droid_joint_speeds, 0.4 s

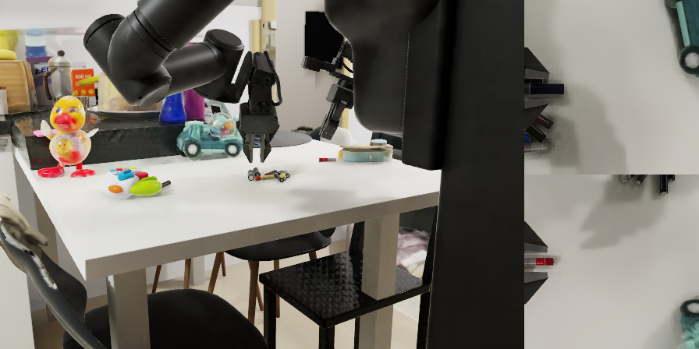R joints -66 -59 75 -115 -54 64 21, 424 -191 78, 16 32 -93, 90 -44 0, 19. L joints -41 38 -61 -115 109 50 71, 375 46 52, 39 -18 -90, -42 -91 0, 19. Camera -587 600 272, 84 -50 -23, -51 -86 0

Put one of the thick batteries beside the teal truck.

[0.00, 0.00, 0.00, 0.00, 0.00, 0.00, 0.00, 0.82, 0.05, -0.08, -0.04, 0.17, -0.37, -0.07, -0.30, 0.82]
